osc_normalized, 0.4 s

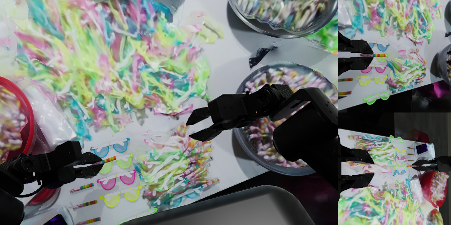R 273 -98 174, 0 60 -80, 100 0 0, 27. L 257 191 108, 3 -46 -89, -100 -8 0, 9. Camera 152 4 959, 23 -6 -97, -26 -97 0

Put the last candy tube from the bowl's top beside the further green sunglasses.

[0.004, -0.003, 0.000, 0.000, 0.000, 0.000, 0.48, -0.004, 0.297, -0.164, 0.006, 0.013, 0.052, 0.95]
